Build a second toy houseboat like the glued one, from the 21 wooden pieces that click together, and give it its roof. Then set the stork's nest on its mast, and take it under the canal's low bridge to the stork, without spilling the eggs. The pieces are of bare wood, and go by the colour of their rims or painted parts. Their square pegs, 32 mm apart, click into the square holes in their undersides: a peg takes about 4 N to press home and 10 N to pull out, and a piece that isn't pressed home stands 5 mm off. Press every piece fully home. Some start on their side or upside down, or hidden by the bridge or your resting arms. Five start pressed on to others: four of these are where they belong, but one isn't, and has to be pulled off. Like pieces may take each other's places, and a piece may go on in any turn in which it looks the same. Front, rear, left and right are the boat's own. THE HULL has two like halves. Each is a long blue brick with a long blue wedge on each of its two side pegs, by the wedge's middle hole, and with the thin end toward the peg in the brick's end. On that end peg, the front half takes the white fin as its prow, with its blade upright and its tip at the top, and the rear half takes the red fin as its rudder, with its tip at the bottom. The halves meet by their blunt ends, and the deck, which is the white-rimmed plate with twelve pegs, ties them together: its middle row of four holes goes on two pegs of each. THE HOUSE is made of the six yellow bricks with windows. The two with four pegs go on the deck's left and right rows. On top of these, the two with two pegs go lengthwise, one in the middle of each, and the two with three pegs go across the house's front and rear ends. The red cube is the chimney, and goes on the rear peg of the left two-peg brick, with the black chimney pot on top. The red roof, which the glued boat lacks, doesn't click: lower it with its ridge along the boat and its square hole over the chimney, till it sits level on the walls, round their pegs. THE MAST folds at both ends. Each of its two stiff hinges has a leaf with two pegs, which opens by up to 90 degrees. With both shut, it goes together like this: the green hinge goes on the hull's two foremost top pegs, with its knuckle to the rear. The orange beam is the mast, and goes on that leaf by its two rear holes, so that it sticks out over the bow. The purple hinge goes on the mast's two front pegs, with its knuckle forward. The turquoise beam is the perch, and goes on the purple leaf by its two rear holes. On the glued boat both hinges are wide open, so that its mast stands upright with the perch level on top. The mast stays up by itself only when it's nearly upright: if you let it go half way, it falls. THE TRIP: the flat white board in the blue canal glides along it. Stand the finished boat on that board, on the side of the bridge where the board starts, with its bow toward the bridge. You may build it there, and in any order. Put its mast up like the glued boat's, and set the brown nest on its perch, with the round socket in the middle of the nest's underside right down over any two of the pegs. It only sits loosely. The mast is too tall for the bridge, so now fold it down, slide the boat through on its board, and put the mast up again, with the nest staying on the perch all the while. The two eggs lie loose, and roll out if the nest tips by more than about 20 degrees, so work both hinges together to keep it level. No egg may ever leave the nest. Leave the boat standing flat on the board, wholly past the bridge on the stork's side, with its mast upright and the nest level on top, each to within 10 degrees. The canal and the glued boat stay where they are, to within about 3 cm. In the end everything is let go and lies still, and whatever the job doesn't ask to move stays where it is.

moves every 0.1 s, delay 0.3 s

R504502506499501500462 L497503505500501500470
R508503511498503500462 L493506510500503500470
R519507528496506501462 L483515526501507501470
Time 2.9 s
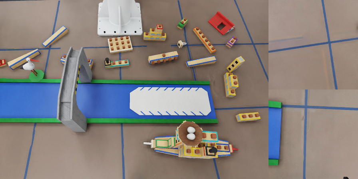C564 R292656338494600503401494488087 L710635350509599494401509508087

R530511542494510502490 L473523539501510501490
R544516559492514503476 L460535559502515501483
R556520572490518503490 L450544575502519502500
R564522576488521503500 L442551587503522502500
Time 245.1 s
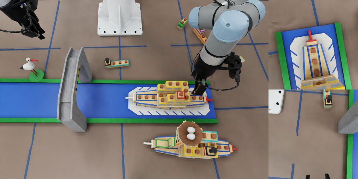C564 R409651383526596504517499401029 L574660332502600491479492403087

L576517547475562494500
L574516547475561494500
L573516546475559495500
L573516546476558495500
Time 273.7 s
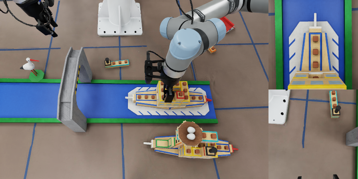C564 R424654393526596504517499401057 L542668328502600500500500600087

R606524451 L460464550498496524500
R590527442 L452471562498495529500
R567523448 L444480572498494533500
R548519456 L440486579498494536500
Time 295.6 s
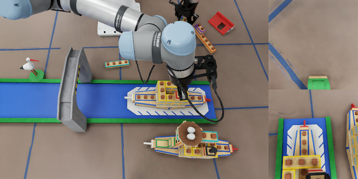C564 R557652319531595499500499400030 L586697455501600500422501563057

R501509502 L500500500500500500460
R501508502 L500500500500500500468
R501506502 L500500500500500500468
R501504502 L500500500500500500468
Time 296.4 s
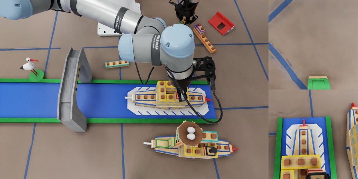C564 R557653318532595499500499400030 L586697455501600500422501563032

R500504503 L500469500
R500504503 L500471500
R500504503 L500479499
R500504503 L500487499
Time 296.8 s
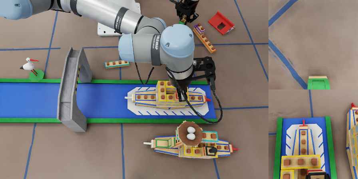C564 R557653318532595499500499400030 L585693455501600500422501563032

R500504503 L500493499
R500504503 L501496500
R500504503
R500504503
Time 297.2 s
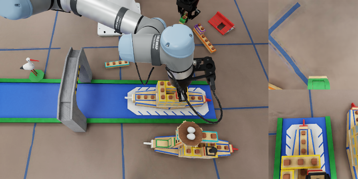C564 R557653318532595499500499400030 L585688455501600500422501563032

R500504503
R500504503
R500504503
R500504503
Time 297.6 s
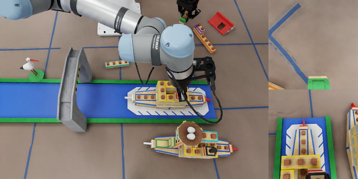C564 R557653318532595499500499400030 L586687455501600500422501563032

R500504503
R500504503
R500504503
R501503503
R501503504
R501503505
R501503506
R502503506
R502503506
R501503506
R501503505
R501502501
R500503498
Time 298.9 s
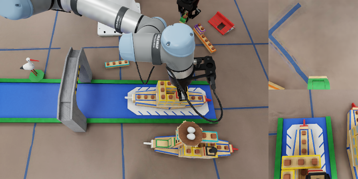C564 R557654319531595499500499400030 L586687455501600500422501563032

R500503498
R500502498
hold
R502499499
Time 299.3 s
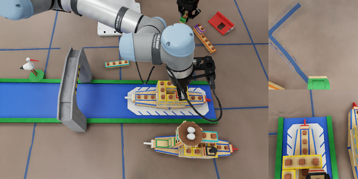C564 R557654319531595499500499400030 L586687455501600500422501563032

R502498499
R502498500
R502498500
R502498500
R502498500
R502498500
R502498500
R502498500
R502499500
R501499500
hold
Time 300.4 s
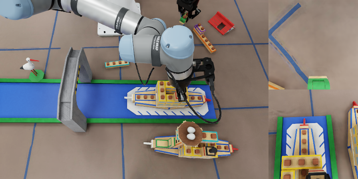C564 R557655319531595499500500400030 L586687455501600500422501563032

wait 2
R500502500
R500503500
R500506500
R499508500
R499509501
R499509501
R499509502
R499508502
R498507502
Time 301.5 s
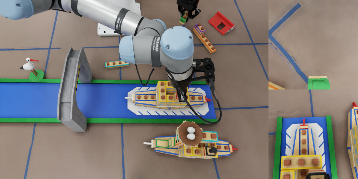C564 R557655319532595499500499400030 L586687455501600500422501563032

R498507502
R498507502
R498507502
R497507502
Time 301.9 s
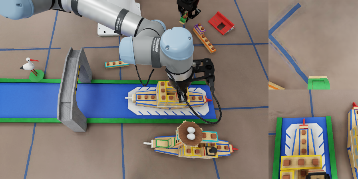C564 R557656318532595499500499400030 L586687455501600500422501563032

R497507502
R497507502
R497507502
R497507502
R497507502
R497507502
R497507502
R497507502
R497507502500501501526 L498494498500499500490
R497507502500501501526 L497487495500497500490
R497506502500501501527 L493468487500493500490
R497506502500500501526 L490452479500489500490
R497505502501500501520 L480434461500480500490
R498504502501500501506 L472421446500472500490
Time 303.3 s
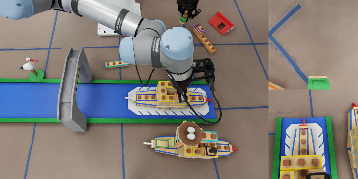C564 R557656319532595499500499400034 L585686455501600500422501562032

R496498502 L462425427500462500490
R494491502 L453432412500455500490
R486475502501503501500 L448450400500449500490
R477461501501505500500 L443465391500445500490
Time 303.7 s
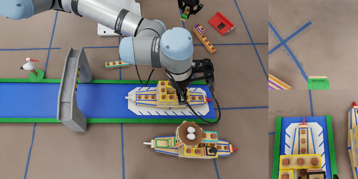C564 R557657319532595499500499400057 L581672446501600500414501550032

R458458501503517500500 L440477385499441500490
R442457503504527500500 L438487380499439500490
R421457504507541500500 L437491377499438500490
R404457505509552500500 L436493376500438500490
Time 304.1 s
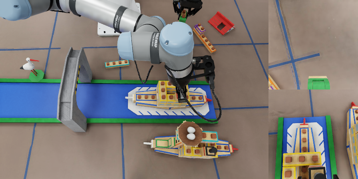C564 R555651319531595499498500400057 L569660424502600501401501512032

R391460506510560500500 L435495375500438500490
R383463506511565500500 L435495375500437500490
R378471507511568500500 L435496375500437500490
R377478507512569500500 L436496376499437500490
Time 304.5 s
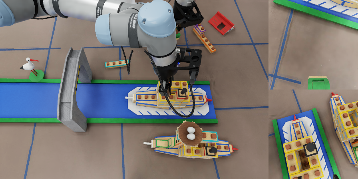C564 R536639320530595494463506407057 L553658391501600501410502456032

R376486507512570500500 L438499380499439500490
R376493508512570500500 L440502384499441500490
R376497508512570500500 L446519396500447500490
R376500508511570500500 L452535407500453500490
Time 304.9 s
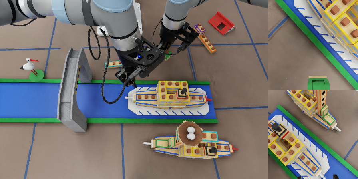C564 R511632320526596488424512436057 L540658365501600501439502421032

R376503508511570501500 L463551427500463500490
R377505508511570501500 L472563443500472500490
R377509509512570500500 L482558463500481500490
R377512509512570500500 L489551477500489500490
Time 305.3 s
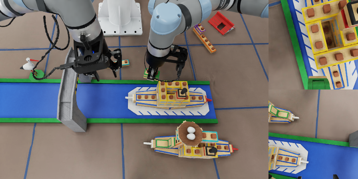C564 R482631321518597485402516490057 L527662340501600501480501402032

R377518510512571500500 L493535489500494500490
R378522510512571500500 L496522495
R379527510512570500500 L497512498
R380531510511569500500 L498506500
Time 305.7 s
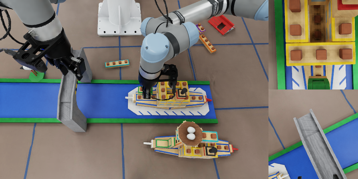C564 R453632322509599487413514547057 L522676329501600501498501400032

R391532509510563500500 L498503500
R402531508509557500500 L499502500
R424526507507544500500
R442521506506534500500
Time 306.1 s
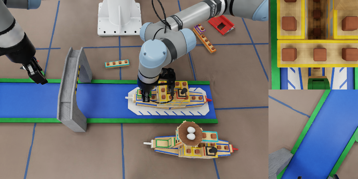C564 R421639324502600494459506591057 L522680328501600501500501400032

R462515504504522500500
R476509503503513500500
R486506502502507500500
R492503501501503501500
